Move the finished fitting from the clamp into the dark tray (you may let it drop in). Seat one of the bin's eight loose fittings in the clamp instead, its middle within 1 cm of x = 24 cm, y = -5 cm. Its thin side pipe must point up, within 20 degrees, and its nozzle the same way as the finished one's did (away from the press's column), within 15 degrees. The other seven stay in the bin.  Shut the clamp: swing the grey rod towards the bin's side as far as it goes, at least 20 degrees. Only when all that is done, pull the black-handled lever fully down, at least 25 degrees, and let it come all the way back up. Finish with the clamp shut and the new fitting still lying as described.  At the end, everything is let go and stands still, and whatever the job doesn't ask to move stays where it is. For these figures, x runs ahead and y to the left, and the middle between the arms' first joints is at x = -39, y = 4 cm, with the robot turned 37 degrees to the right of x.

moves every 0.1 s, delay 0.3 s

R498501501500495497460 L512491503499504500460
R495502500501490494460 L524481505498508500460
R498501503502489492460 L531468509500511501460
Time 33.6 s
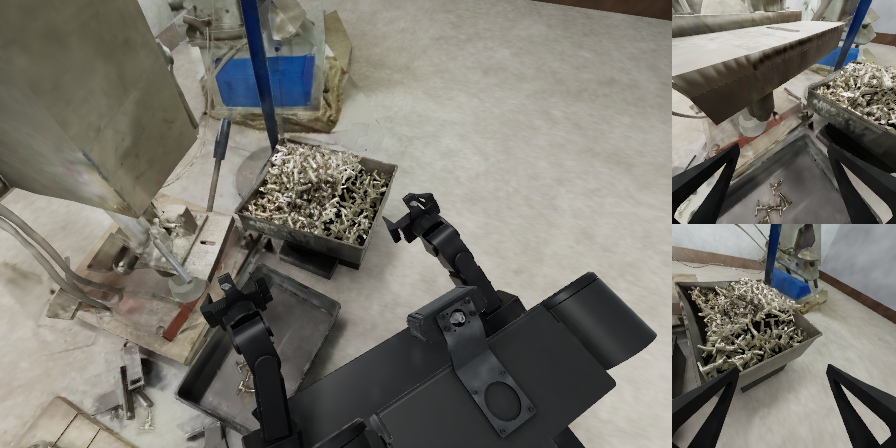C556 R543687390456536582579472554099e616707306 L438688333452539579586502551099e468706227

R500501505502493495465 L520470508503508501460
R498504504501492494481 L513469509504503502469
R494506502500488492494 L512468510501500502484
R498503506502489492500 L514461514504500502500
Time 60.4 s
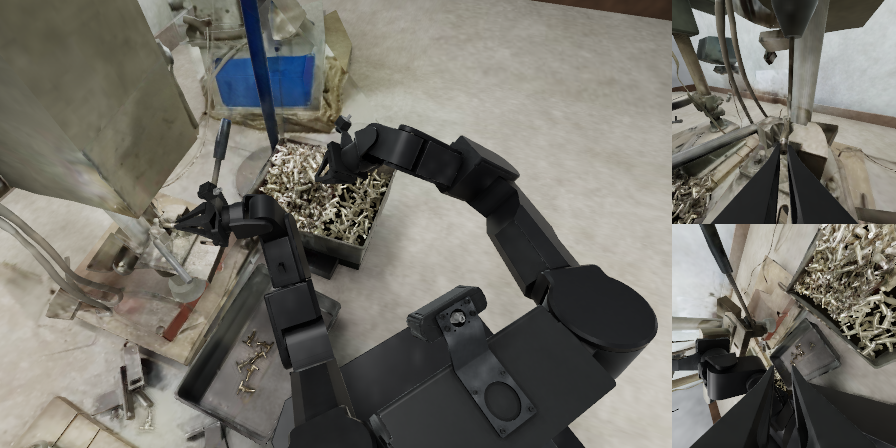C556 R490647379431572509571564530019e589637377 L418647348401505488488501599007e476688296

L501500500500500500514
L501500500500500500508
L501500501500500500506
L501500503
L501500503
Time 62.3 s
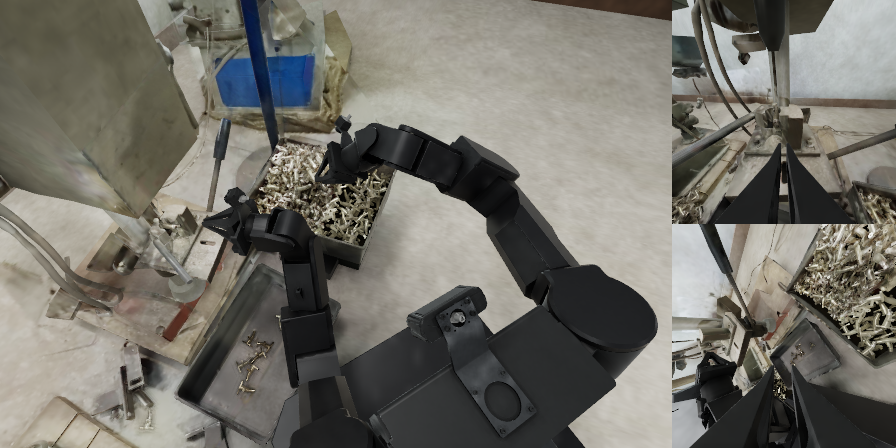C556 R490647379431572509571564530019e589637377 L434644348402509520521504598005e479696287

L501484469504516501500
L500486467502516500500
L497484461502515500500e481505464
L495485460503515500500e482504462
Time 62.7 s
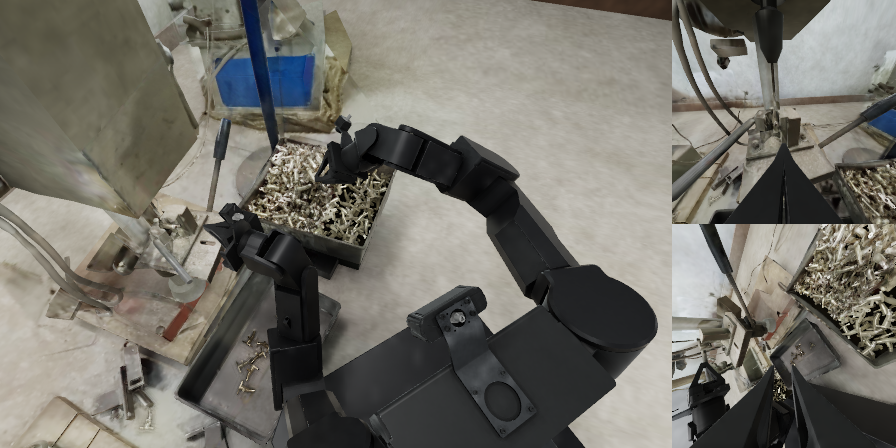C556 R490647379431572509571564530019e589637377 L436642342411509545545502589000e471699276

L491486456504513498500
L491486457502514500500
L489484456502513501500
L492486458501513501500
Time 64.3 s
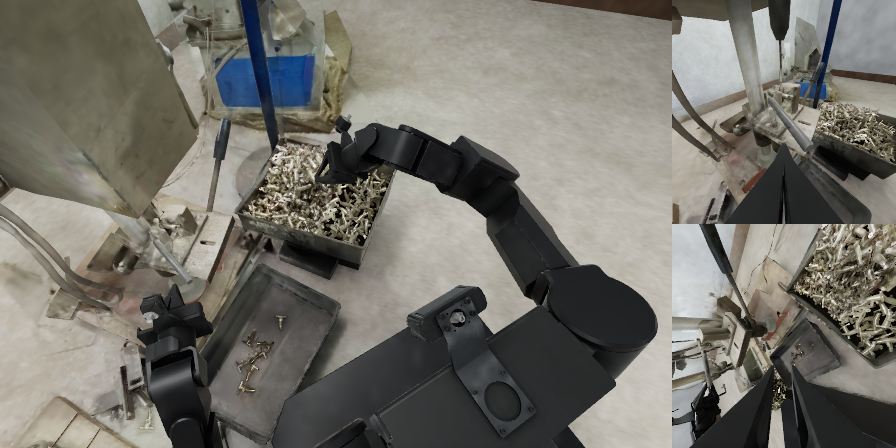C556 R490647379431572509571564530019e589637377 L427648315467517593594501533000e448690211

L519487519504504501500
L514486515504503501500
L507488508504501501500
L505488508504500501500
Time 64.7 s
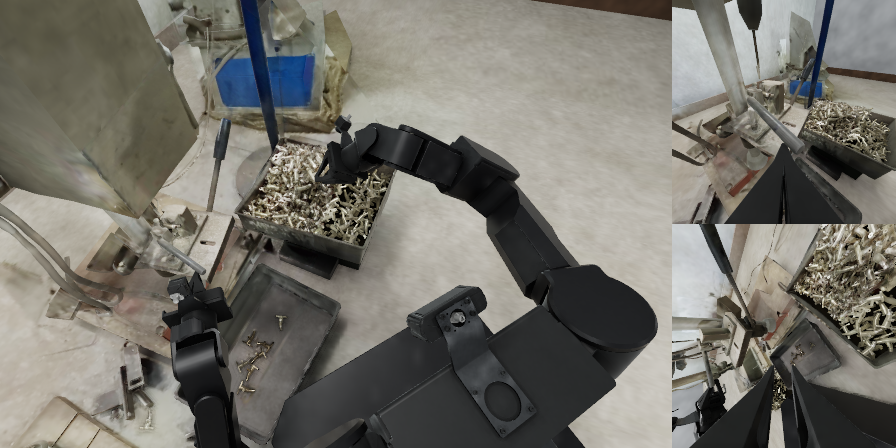C556 R490647379431572509571564530019e589637377 L435649323470518594595500530000e448693219

L504489508503500501500
L506488510504501500500
L504488508504501501500
L503490508503500501500
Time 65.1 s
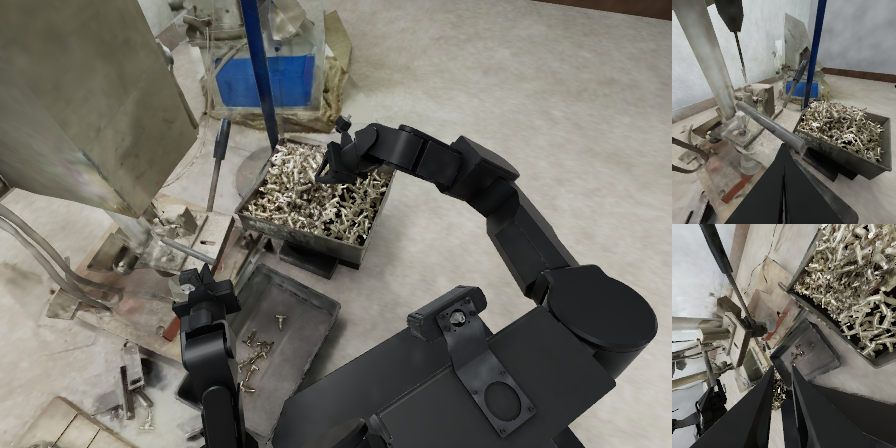C556 R490647379431572509571564530019e589637377 L439649326473517595596501528000e448694224

L502491508e503504516
L503490509503500500500e504505517
L501490506504500499500
L498490504503500500500
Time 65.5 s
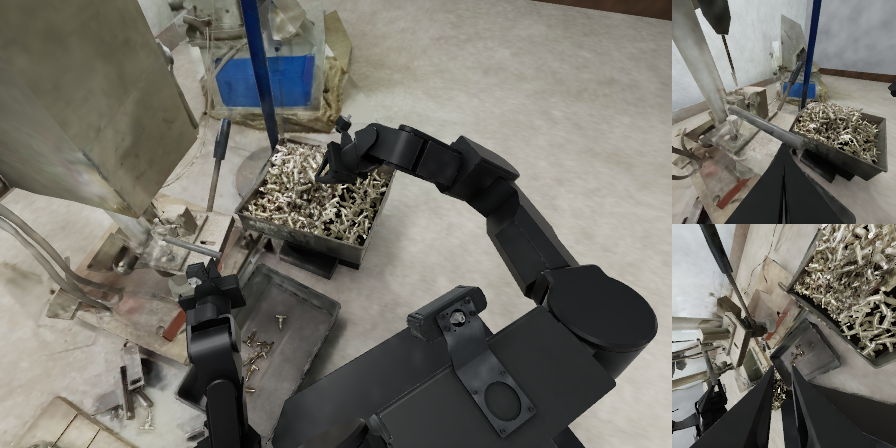C556 R490647379431572509571564530019e589637377 L441648329474517595597501526000e448695227

L498491503503500501500
L498490502503499501500
L497490502503499501500
L498491503503500501500
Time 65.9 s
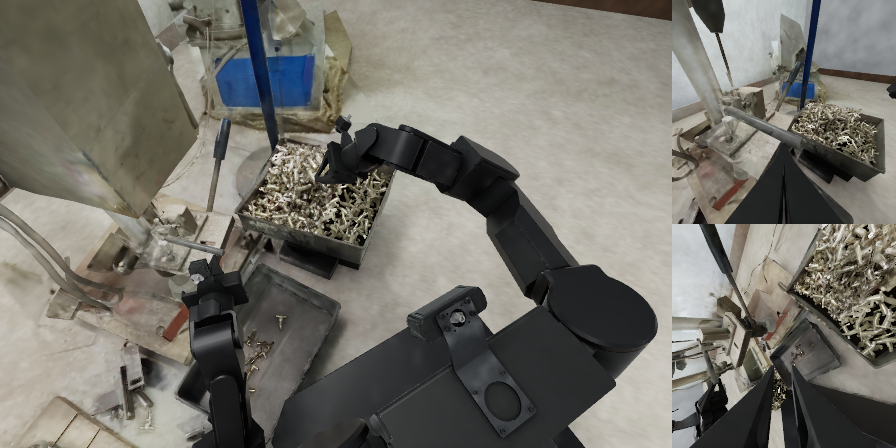C556 R490647379431572509571564530019e589637377 L442648330475517595597500526000e450696229

L498491503503500500500
L497491502503499501500
L497490502503499501500
L498490503503499500500
L498491503503500500500
L498490503503500501500
L497490502503499501500
L497490502503499501500
L509493492503500501500
L519495482503500500500
L521494481503500500500
L522495500503499504514
L521491519504498508507
L526492524503502505505
L515488528504500507500
L507490533503498509505
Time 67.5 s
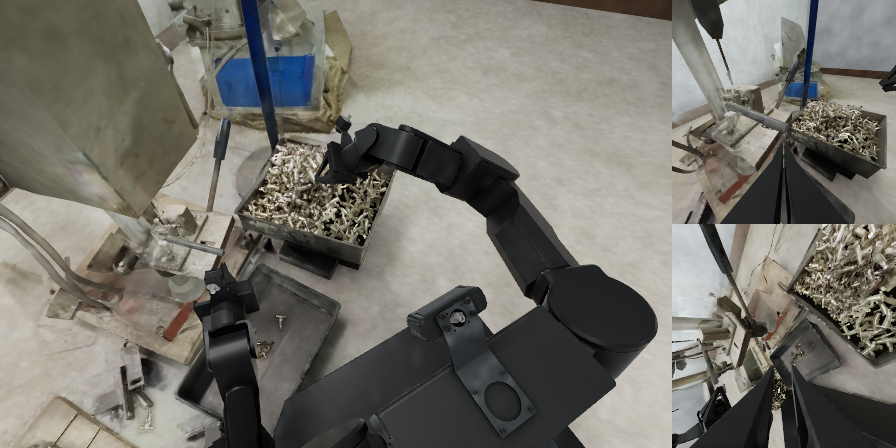C556 R490647379431572509571564530019e589637377 L448649327472515595596505528004e453698229

L508493539502498508506
L505492540502497509510e507501542
L500493540501496511507
L498494532501497508500
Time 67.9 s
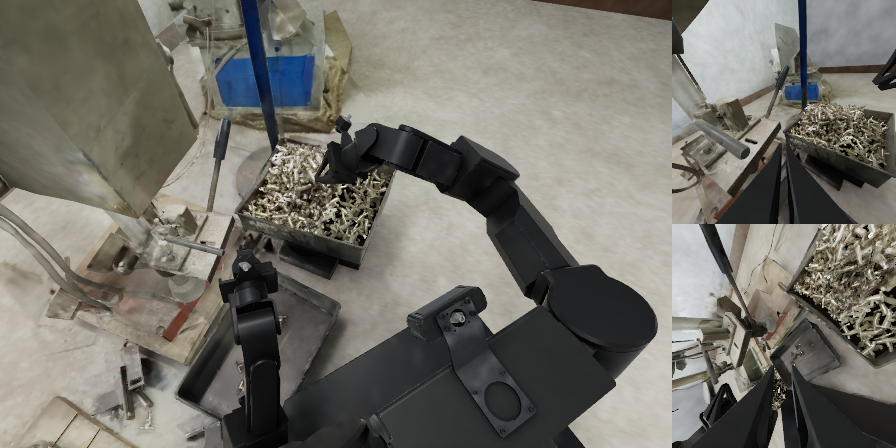C556 R490647379431572509571564530019e589637377 L455649338469512594594516529005e456700241

L495495532500496510508
L490494534500493514508
L494494529500496509505
L492494529500496509508
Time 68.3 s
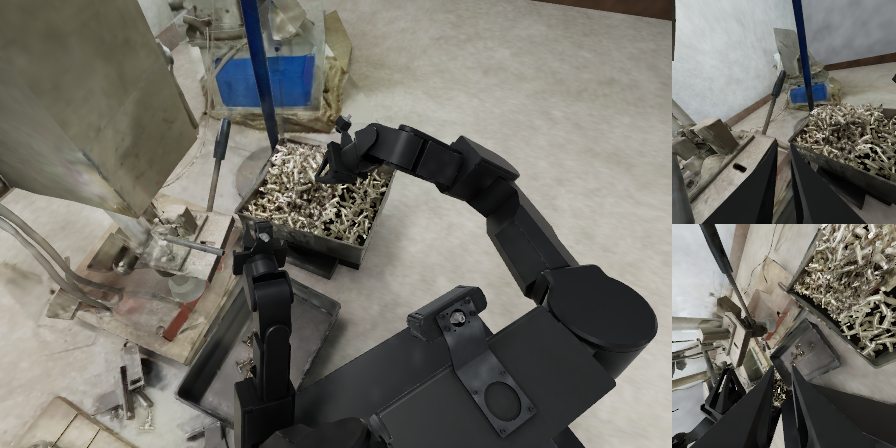C556 R490647379431572509571564530019e589637377 L455649351463508593590530533014e457700253

L488493532501495512508
L490494531500496509505
L490494531500495510509
L488493534500494513508
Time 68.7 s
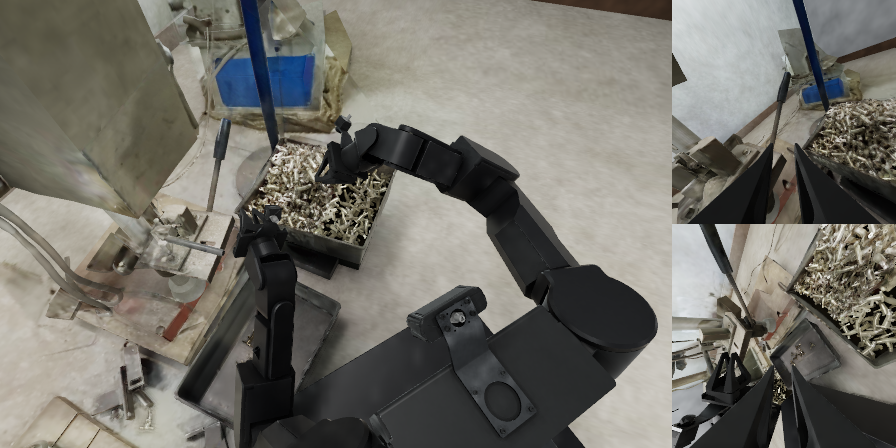C556 R490647379431572509571564530019e589637377 L452650361456503590581545538025e456698260

L490494531500495509505
L489493531500495510508
L489493533500494513508
L490493530499495510505
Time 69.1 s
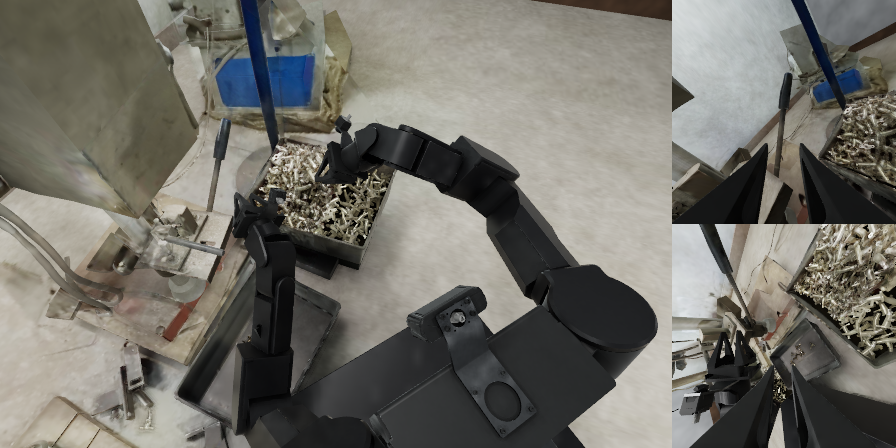C556 R490647379431572509571564530019e589637377 L448651373450499587570558541035e455694268

L491493531500495510509
L489491534500494513508
L491494531499496509505
L489490530500496508506
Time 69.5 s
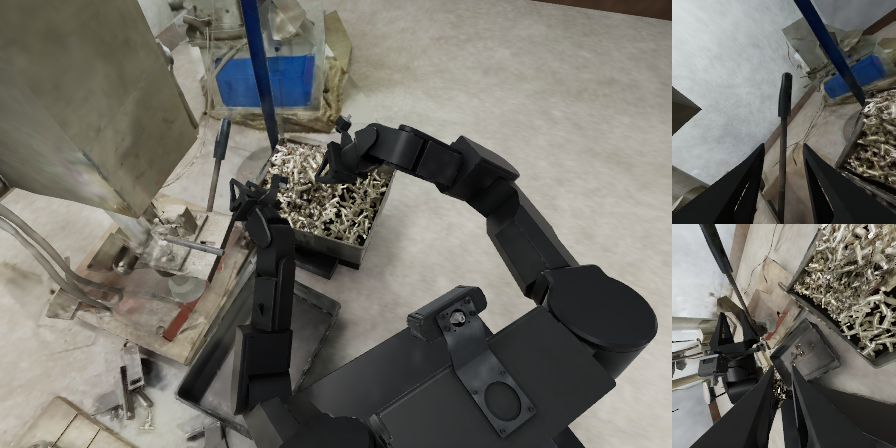C556 R490647379431572509571564530019e589637377 L444652383444493583557569544044e454690276

L484489531501495509506
L487489530500497507500
L485487529500498504500
L481485529
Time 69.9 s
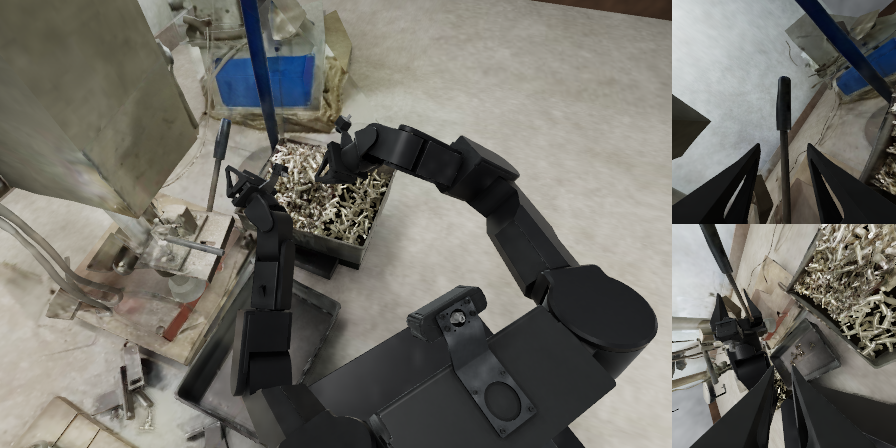C556 R490647379431572509571564530019e589637377 L440653394441486579544577546053e454685284

L477482532
L483482524503499500494
L486485515502499499494
L492489508502500499484
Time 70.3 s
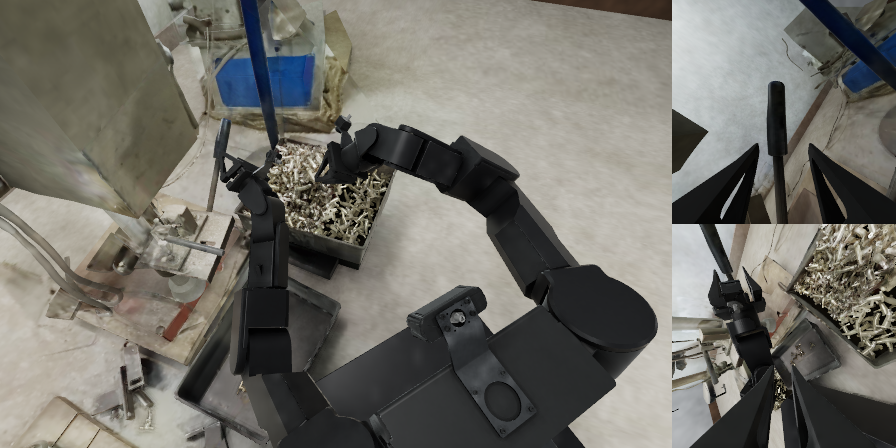C556 R490647379431572509571564530019e589637377 L434652405441484579539581545055e454679292

L495487505503500499489
L498487506502500499487
L501492508500500500494
L504503514495500502500
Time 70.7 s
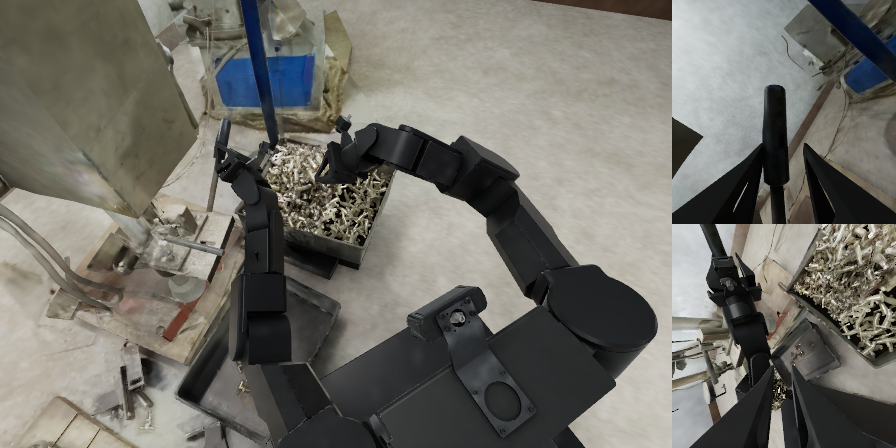C556 R490647379431572509571564530019e589637377 L430651410440484579538580545040e454674297

L506512519490500503500
L507521522487500504500
L509524522486501505500
L508519518488501504500
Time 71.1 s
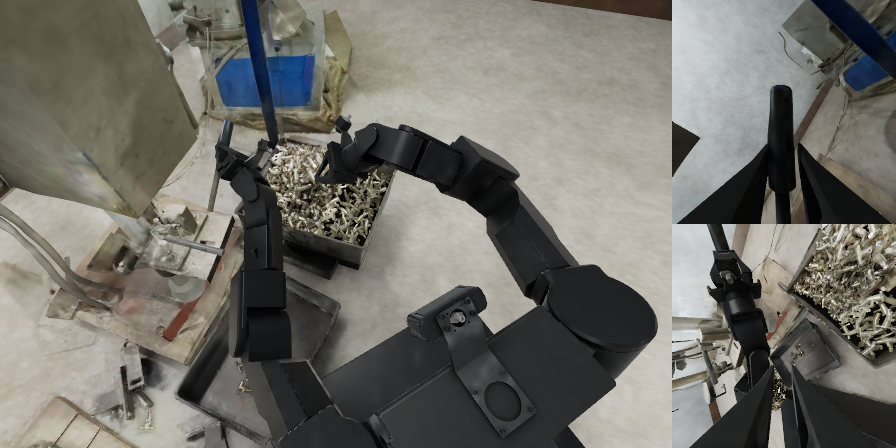C556 R490647379431572509571564530019e589637377 L429653412440488579538583542030e455672298

L507519517489500504500
L507521517488500504500
L508519515489501503500
L507515511491501504500
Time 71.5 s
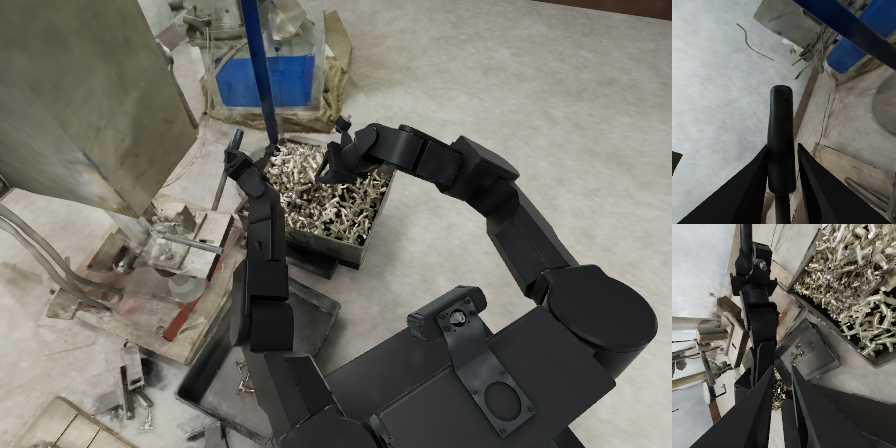C556 R490647379431572509571564530019e589637377 L430664418440500580533591525030e456668302

L507512510493501504500
L507512510493501502500
L506508508494501502500
L506504507496501502500
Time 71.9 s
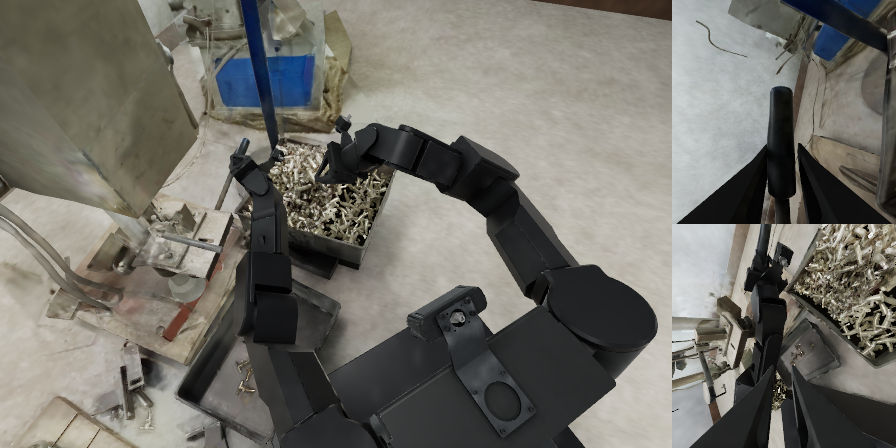C556 R490647379431572509571564530019e589637377 L431674422440509579529595511031e458665306

L506501507497501502500
L506501507497501502500e503489508
L506501507498501502500
L506500507498501502500
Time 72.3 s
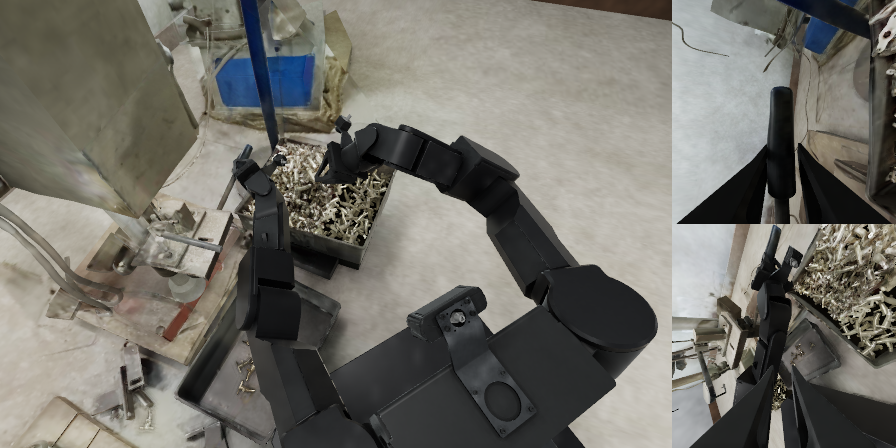C556 R490647379431572509571564530019e589637377 L431680423439515578528596504031e459663308

L506501506498501501500
L506500506
L506498505
L506496505
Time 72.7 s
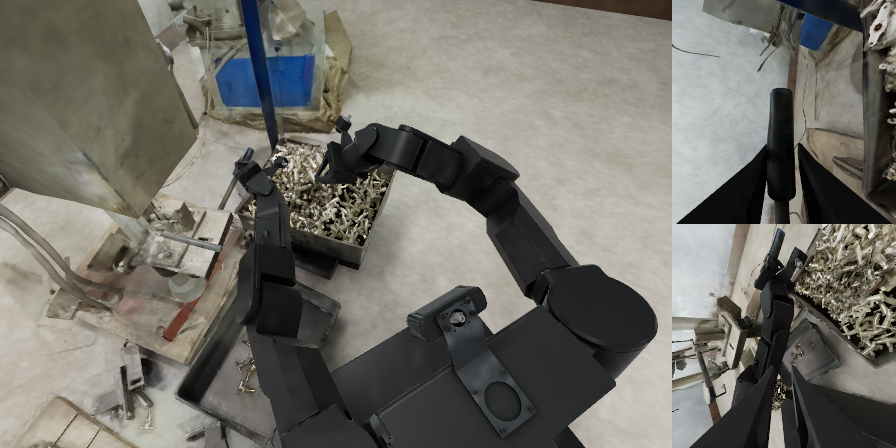C556 R490647379431572509571564530019e589637377 L431682424438516577526597500031e460661310

L506496504
L506496504
L506496505
L506496504
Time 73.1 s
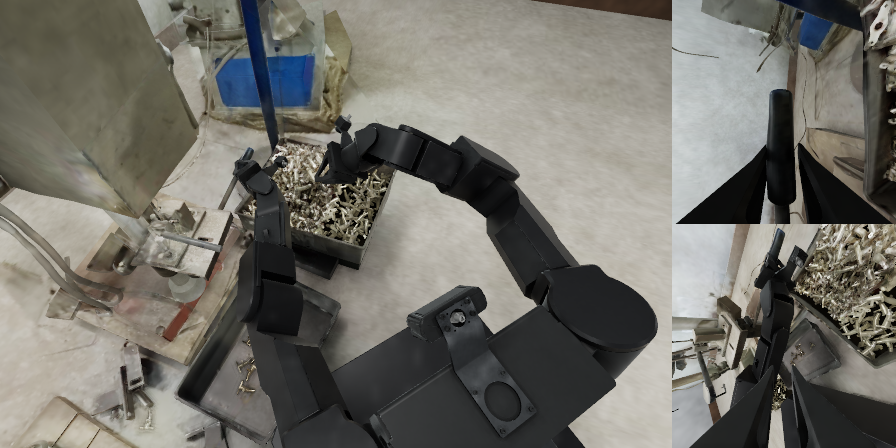C556 R490647379431572509571564530019e589637377 L431682424438517577525597499031e461660310

L506498503
L505497503
L504497503
L504497502
hold
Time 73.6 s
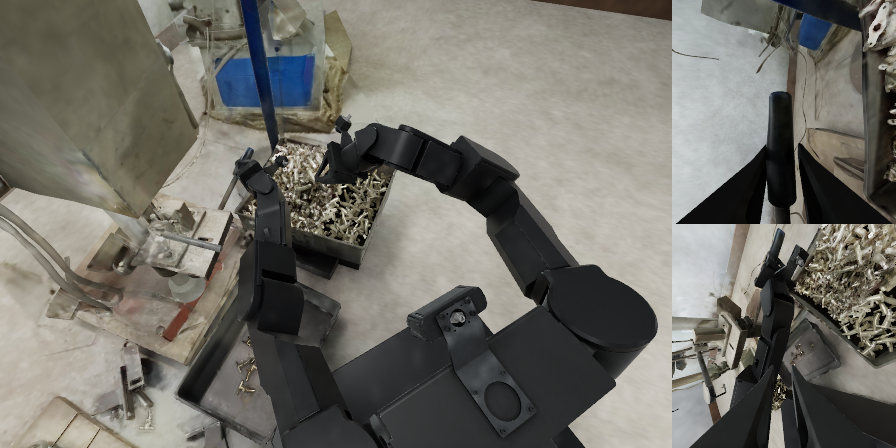C556 R490647379431572509571564530019e589637377 L431682424439517577525597499031e461660311

hold
hold
hold
hold
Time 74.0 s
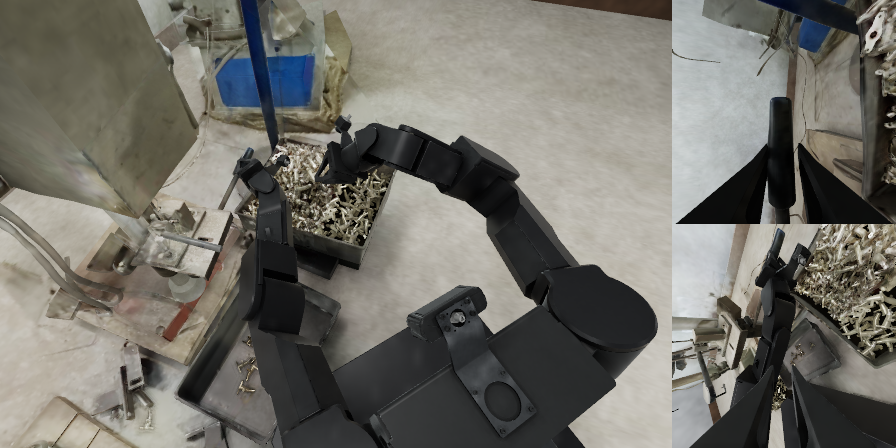C556 R490647379431572509571564530019e589637377 L433682425439517578525597499031e461660311

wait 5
L498503500498500500500
L498506500497500501500
L499507500497500501500
L499508499
L499507499
L499506499
L499506499
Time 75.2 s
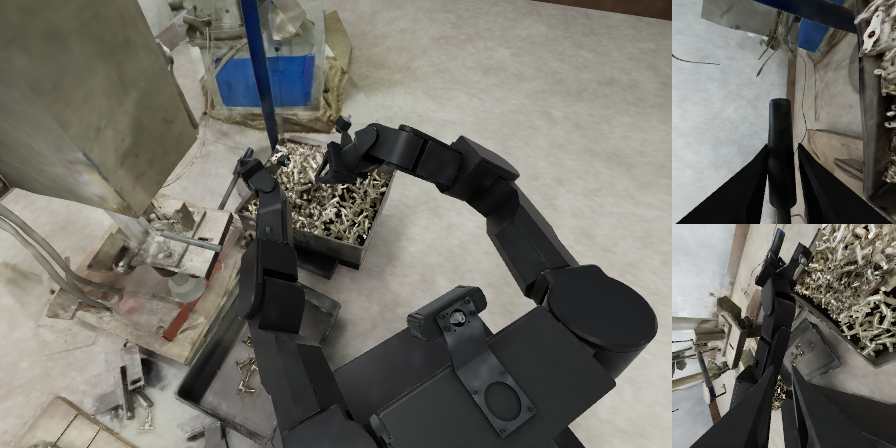C556 R490647379431572509571564530019e589637377 L433682425439517578524597497031e461659311

L499505500
L499506499
L499506499
L499505499
L499505498
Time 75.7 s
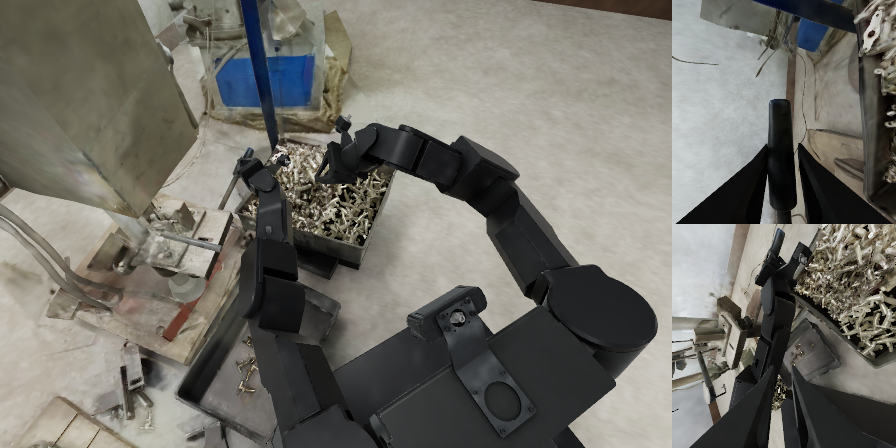C556 R490647379431572509571564530019e589637377 L433682426439518578524597497031e462659312

L499505498
L499505499
L499505499
L500505498
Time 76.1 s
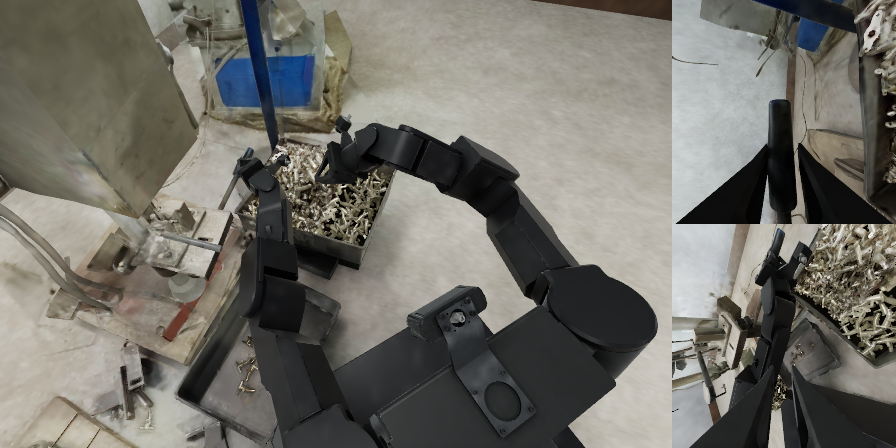C556 R490647379431572509571564530019e589637377 L433682426439518578524597497031e462658312

L500504498
L499487496506500497500
L498469494514500496500
L499455490521501494500
L496450486521500493500
L495450482522500493500
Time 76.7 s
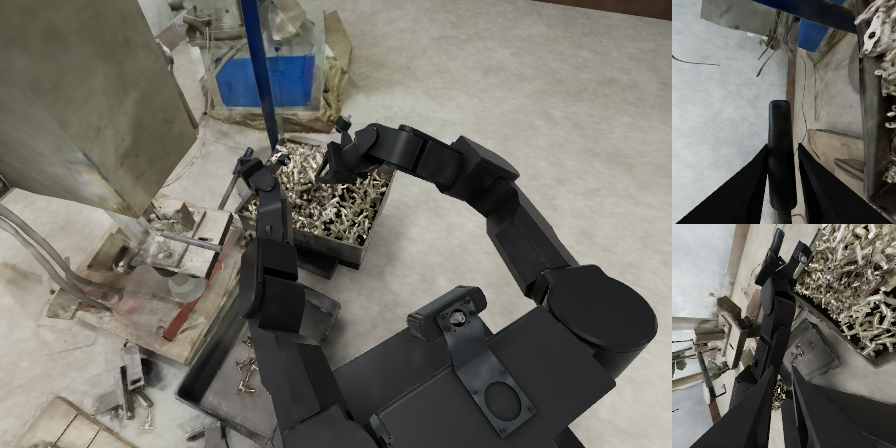C556 R490647379431572509571564530019e589637377 L434680425440516578525597500031e461659311

L494451480522500494500
L493457478520500494500
L493462476518500494500
L493469479515500496500
